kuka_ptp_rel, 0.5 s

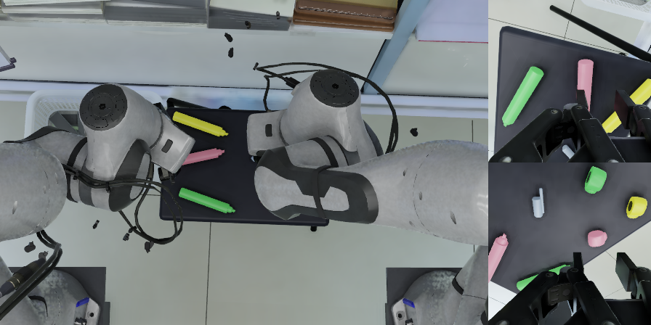R joints 70 -7 -23 -159 32 149 -115, 218 -52 -176, -23 22 -95, -72 -69 2, 40. L joints -54 -8 15 -168 -24 168 61, 284 128 -196, 4 -19 -98, 98 20 0, 36. Camera -3 -18 1145, 19 1 -98, 0 -100 -1

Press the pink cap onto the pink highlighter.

R: PTP_REL {A1 1.97, A2 2.37, A3 0.42, A4 0.73, A5 3.45, A6 -0.16, A7 -5.40}
R: GRIP(40.0)
L: GRIP(35.6)
